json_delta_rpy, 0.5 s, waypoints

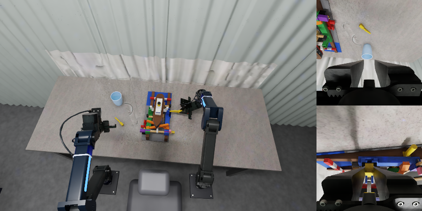R 457 -164 96, -4 70 -71, -99 4 10, 15. L 252 289 310, 57 7 -82, -12 99 1, 23. Camera -82 -27 1173, 47 2 -88, 4 -100 0

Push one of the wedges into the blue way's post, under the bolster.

{"right": {"position": {"x": 1.9, "y": 28.6, "z": -1.7}, "rotation": {"roll": 0.3, "pitch": 0.3, "yaw": 0.0}, "grip": 0.00}, "left": {"position": {"x": 0.1, "y": 0.1, "z": 0.1}, "rotation": {"roll": 0.1, "pitch": 0.0, "yaw": -0.1}, "grip": 0.28}}
